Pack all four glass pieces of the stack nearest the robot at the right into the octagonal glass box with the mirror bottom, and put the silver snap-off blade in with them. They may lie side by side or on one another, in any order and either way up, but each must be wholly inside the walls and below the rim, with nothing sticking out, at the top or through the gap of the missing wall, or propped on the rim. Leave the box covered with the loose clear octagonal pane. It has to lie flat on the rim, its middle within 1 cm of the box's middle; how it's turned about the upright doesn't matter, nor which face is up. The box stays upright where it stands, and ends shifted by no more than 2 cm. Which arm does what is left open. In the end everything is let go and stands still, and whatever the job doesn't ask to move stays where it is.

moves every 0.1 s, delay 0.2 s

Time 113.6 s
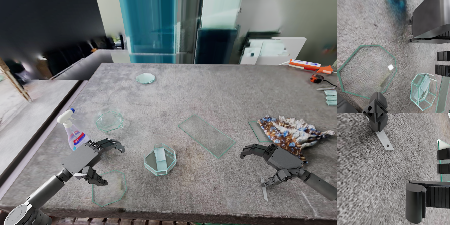C543 R601675337462592498519505402121e641618244 L434656333535594494514501599123e410631222 E500543

R498502491
R498501491
R497501488
R497501486
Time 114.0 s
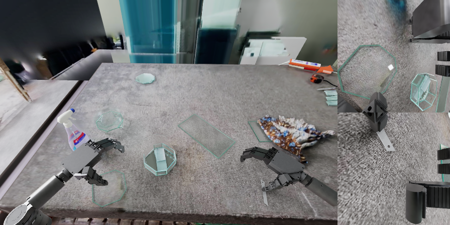C543 R600675333462592498519505402121e641618239 L434656333535594494514501599123e410631222 E500543

R498503491
R497503491
R497501489
R497502488
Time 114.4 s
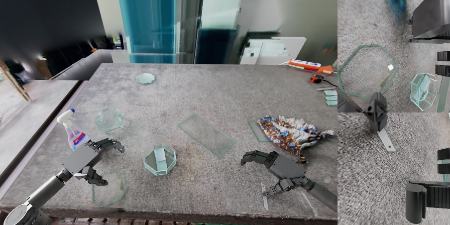C543 R599675329462592498519505402121e642618235 L434656333535594494514501599123e410631222 E500543

R498502490
R498501491
R498501491
R498501492
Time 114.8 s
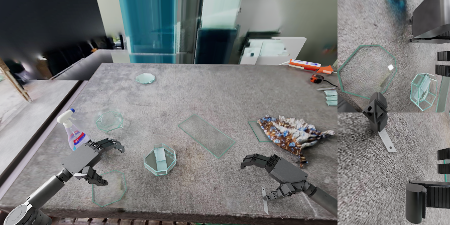C543 R598675324462592498519505402121e641618231 L434656333535594494514501599123e410631222 E500543

R498502493
R499502494
R499501494
R499501495
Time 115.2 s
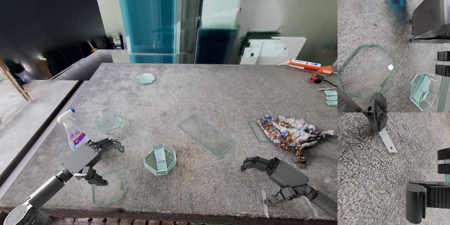C543 R597675321462592497519505402121e641618227 L434656333535594494514501599123e410631222 E500543

R499501496
R499501497
R499501496
R500501496
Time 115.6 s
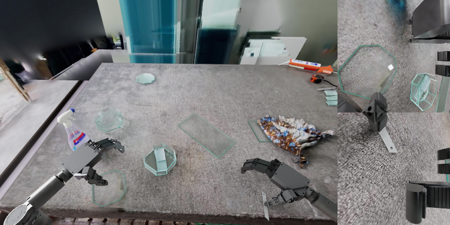C543 R596675319462592497519505402121e641618225 L434656333535594494514501599123e410631222 E500543

R500501497
R499501497
R499501497
R500501498
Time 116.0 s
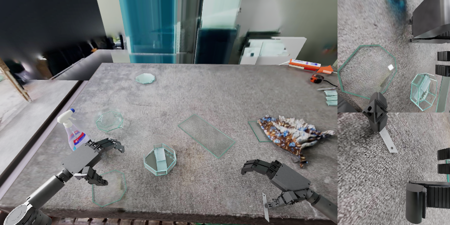C543 R596675318462592497519505402121e641618224 L434656333535594494514501599123e410631222 E500543

R500501498
R499501498
R499500498
R499501497
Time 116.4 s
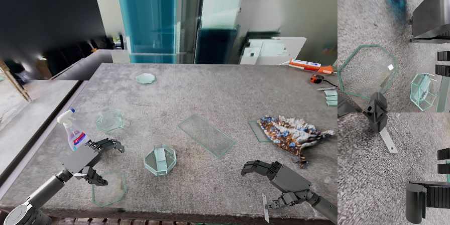C543 R596675317462592497519505402121e641618223 L434656333535594494514501599123e410631222 E500543

R500501497e495503497
R500501498
R499501498
R499501498
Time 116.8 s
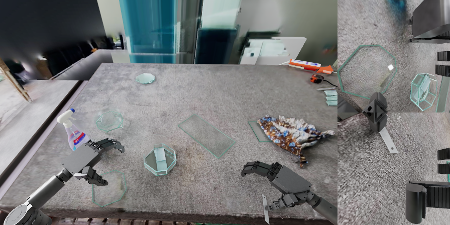C543 R596675316462592497519505402121e640618222 L434656333535594494514501599123e410631222 E500543

R500501498
R500501499
hold
hold
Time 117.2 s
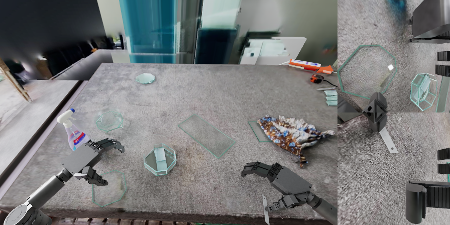C543 R595675315462592497519505402121e639618221 L434656333535594494514501599123e410631222 E500543

R500500500
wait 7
R500501499
R499501497
R499501497
R499501497
R499500497
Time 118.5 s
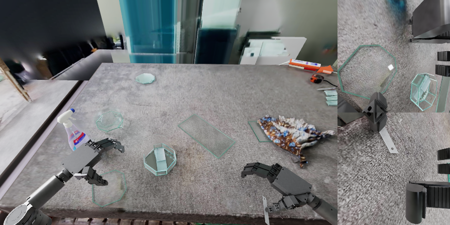C543 R595675314462592497519505402122e639618220 L434656333535594494514501599123e410631222 E500543

R499500497
hold
R500501499
R500501498
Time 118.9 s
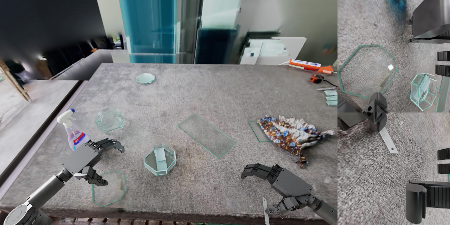C543 R595675313462592497519505402122e639618219 L434656333535594494514501599123e410631222 E500543

R499501497
R499501498
R499501498
R499501497
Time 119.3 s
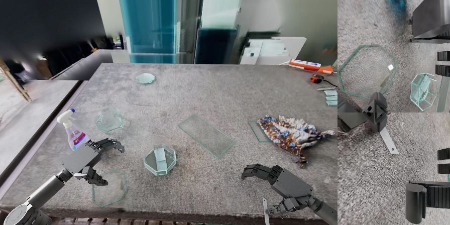C543 R594675313462593498519505402121e639618219 L434656333535594494514501599123e410631222 E500543

R500500497
R500500498
hold
hold
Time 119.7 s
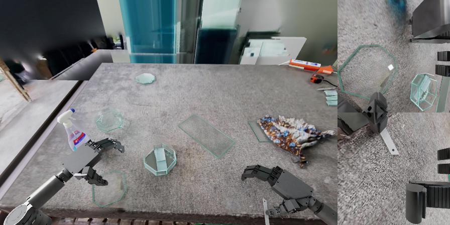C543 R594675312462593497519505402119e639618218 L434656333535594494514501599123e410631222 E500543

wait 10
R500490499
R500480498501501499500
R500487493504505496495
R499493488507508495495
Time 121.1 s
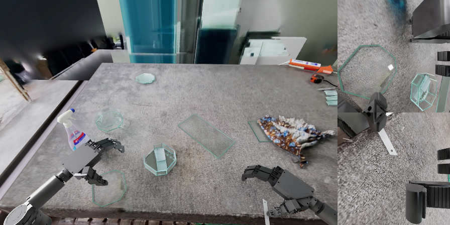C543 R594672311463593498519505402122e638616214 L434656333535594494514501599123e410631222 E500543

R498497489505506497500
R498498490505506496495
R499498488507509494494
R499499488506508496500
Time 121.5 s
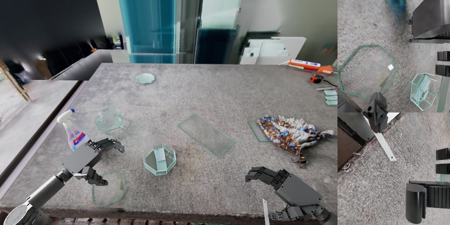C543 R594669307470595511509514401113e632615203 L434656333535594494514501599123e410631222 E500543

R498499488506507496496
R498498487507508495495
R499498489506507496500
R499498489506508496495
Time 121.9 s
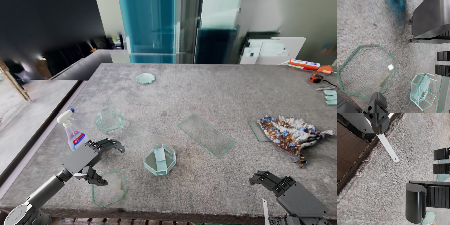C543 R594668302480595523499524403104e620614194 L434656333535594494514501599123e410631222 E500543

R498498487507509495494
R498499489506507496500
R498498489506507496495
R498498487507509495495
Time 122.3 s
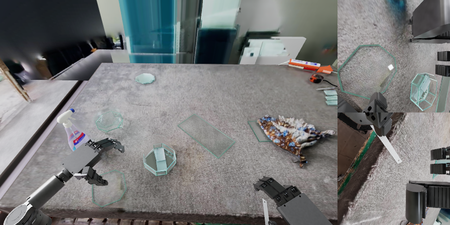C543 R594667298489594533491532406097e608613188 L434656333535594494514501599123e410631222 E500543

R498499489506507496500
R498498489506507496495
R499498487508509495495
R499499489506508496500
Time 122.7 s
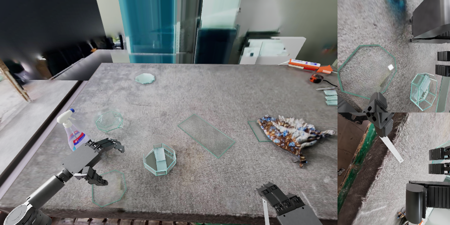C543 R593666293501590543484543411090e596611186 L434656333535594494514501599123e410631222 E500543

R498502491506506497493
R498505491507505496492
R498506491507505497500
R499504495505503498500
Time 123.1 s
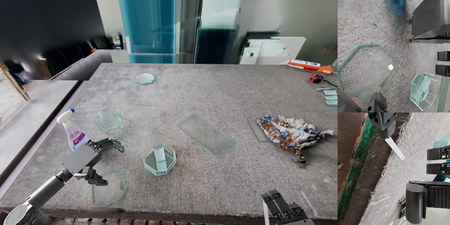C543 R592667288512585551479553418077e587611186 L434656333535594494514501599123e410631222 E500543

R499505498503501499486
R500507499503500499487
R500508499503500500505
R500507499503500500500
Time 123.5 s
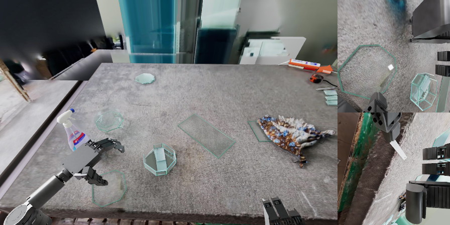C543 R592669286517581556478559422059e586613190 L434656333535594494514501599123e410631222 E500543

R499506499503500499500
R499505499
R500505499502500500500
R500505499
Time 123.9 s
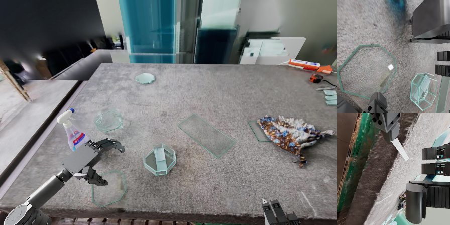C543 R592672285518578559478562425060e588616193 L434656333535594494514501599123e410631222 E500543

R500504500502500500500
R500504500
R500503500e498505507
R500503499501500500500e498504507
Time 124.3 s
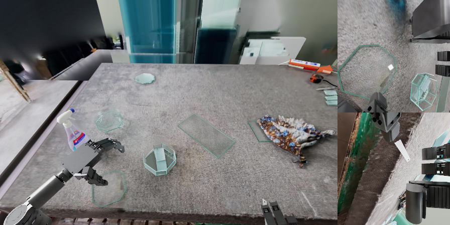C543 R592674285518577561478564426060e589618196 L434656333535594494514501599123e410631222 E500543

R499503499502500499500
R499503500
R499503500
R499503500
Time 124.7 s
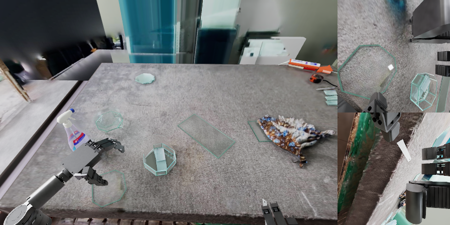C543 R592675285519576563478565428060e589619198 L434656333535594494514501599123e410631222 E500543

R500503500501500500500
R500502500
R500502500502500500500
R500503499
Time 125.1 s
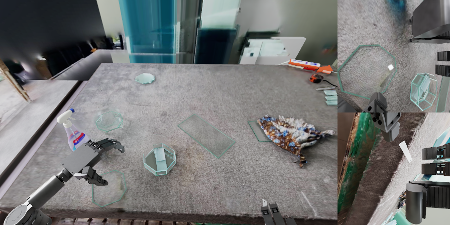C543 R592676284519575563478566428060e590620200 L434656333535594494514501599123e410631222 E500543

R500503500
R500503500
R500502500501500500500
hold
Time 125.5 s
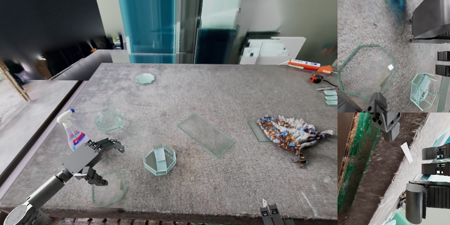C543 R591677284519574564479567429060e592622202 L434656333535594494514501599123e410631222 E500543

hold
hold
hold
R502500506500500500495
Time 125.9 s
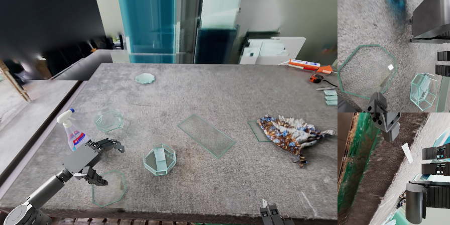C543 R591677284519574565479568429060e592622202 L434656333535594494514501599123e410631222 E500543

R504500511500499500495
R505501513
R505501513500499499495
R505501513500499500495
R505501514
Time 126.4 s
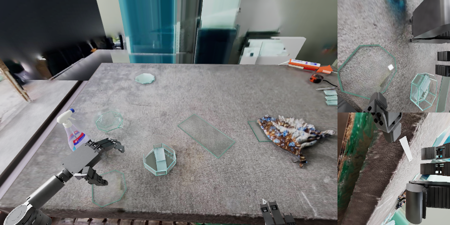C543 R593677288519574565480568429053e594623204 L434656333535594494514501599123e410631222 E500543

R503502508500499500494
R500503501500499500494
R500503499500500500493
R500503500500500500494
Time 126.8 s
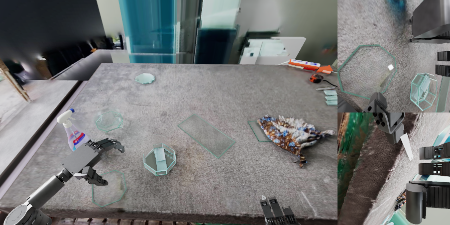C543 R595678292518574565480567429040e595624206 L434656333535594494514501599123e410631222 E500543

R500503500500500500491
R500503500500500500494
R500504500500500500492
R500504499500500500494
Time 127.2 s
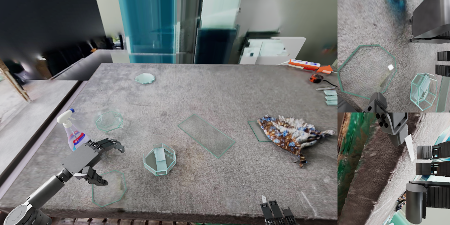C543 R595679292518574565480567429026e596625207 L434656333535594494514501599123e410631222 E500543

R500503499500500500491
R500503500500500500493
R500503500
R501504500
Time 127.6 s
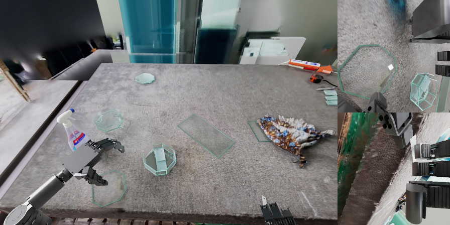C543 R595680292518573566481568429011e597625209 L434656333535594494514501599123e410631222 E500543

R501504501500500500493
R500503501500500500493
R500502500
hold
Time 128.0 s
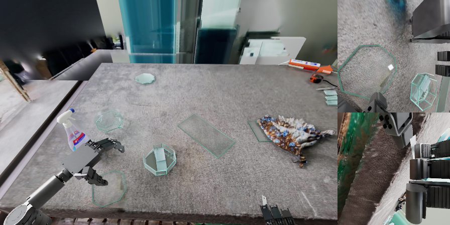C543 R595681292518573566481568430002e598626211 L434656333535594494514501599123e410631222 E500543

R500495501
R500489502
R500487501
R501485502
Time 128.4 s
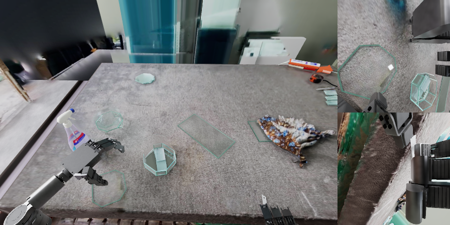C543 R595679293518573566481568429000e597625209 L434656333535594494514501599123e410631222 E500543

R503475508498500500500e477487478
R503465513496500501500e473483474
R495466518496500500500
R487470522496500500500
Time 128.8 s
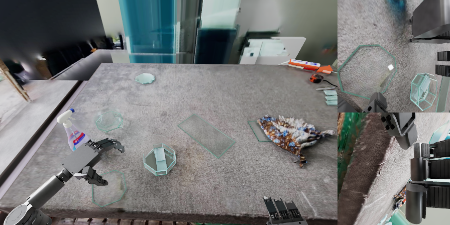C543 R596668297517575564480566428000e589620201 L434656333535594494514501599123e410631222 E500543

R486482517
R489494509499499500500
R489498507
R489497508
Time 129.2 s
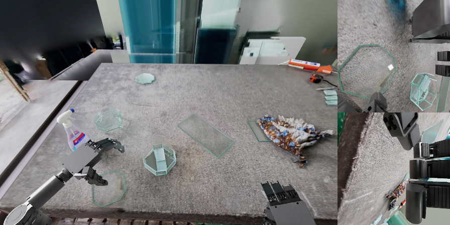C543 R591659303516578561480563425000e582616196 L434656333535594494514501599123e410631222 E500543

R488497508499499500500
R489497508
R489497508499500500500
R490497507
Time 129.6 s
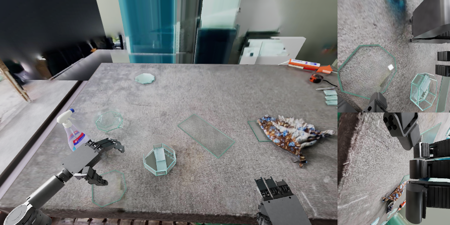C543 R586658307515578561481563424000e579616197 L434656333535594494514501599123e410631222 E500543

R490498508499499500500
R489498508
R489498508499499500500
R489498508
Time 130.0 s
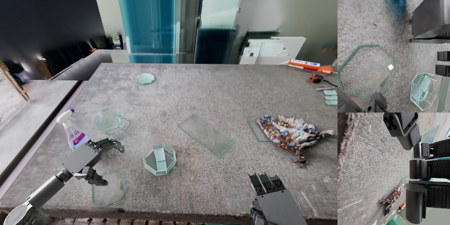C543 R582657310515579560481561423000e577616197 L434656333535594494514501599123e410631222 E500543

R489498508499499500500
R489497508e503501498
R489497508e504501497
R489498507499499500500
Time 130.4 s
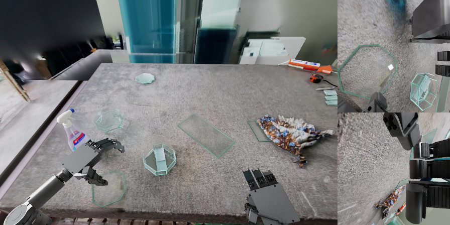C543 R576655314513580559482561422000e575616198 L434656333535594494514501599123e410631222 E500543

R494499504
R494499505
R490499507499500500500
R488498508499499500500
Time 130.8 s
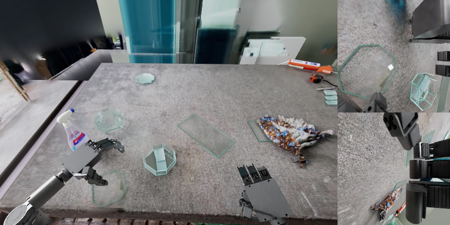C543 R573654316513580558483560422000e576616198 L434656333535594494514501599123e410631222 E500543

R489497508e505503499
R489497508499499500500e507504499
R489498508
R489498508
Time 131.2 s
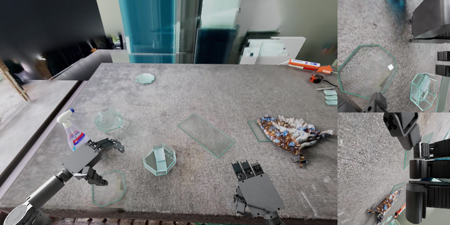C543 R569653319513581558484559421000e575617199 L434656333535594494514501599123e410631222 E500543

R489498507499499500500
R493498505e505503500
R493499505
R490499506499499501500
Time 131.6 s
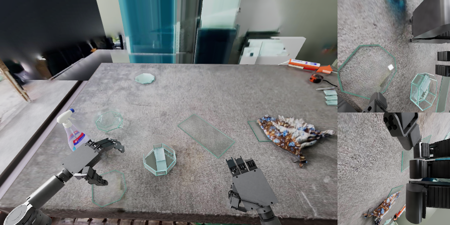C543 R564652322512582557484558420000e575618200 L434656333535594494514501599123e410631222 E500543

R489498508
R489498508499499500500
R488498508e506505503
R489498507499499499500e507505503
